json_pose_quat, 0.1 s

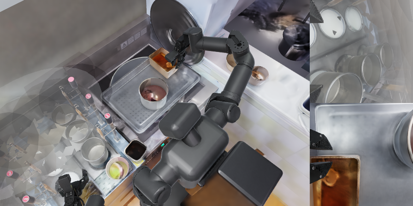R 477 -456 165, 11 4 -99, 99 2 11, 25. L 380 439 155, 77 -29 -57, -39 -92 -5, 108. Camera -102 314 1331, 35 -35 -87, -71 -71 0
{"right": {"position": [0.477, -0.456, 0.165], "rotation": [0.028, 0.700, 0.712, 0.052], "gripper": 0.025}, "left": {"position": [0.380, 0.439, 0.155], "rotation": [0.071, 0.865, -0.187, 0.460], "gripper": 0.108}}

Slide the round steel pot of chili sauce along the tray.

{"right": {"position": [0.473, -0.458, 0.176], "rotation": [0.025, 0.701, 0.711, 0.049], "gripper": 0.026}}
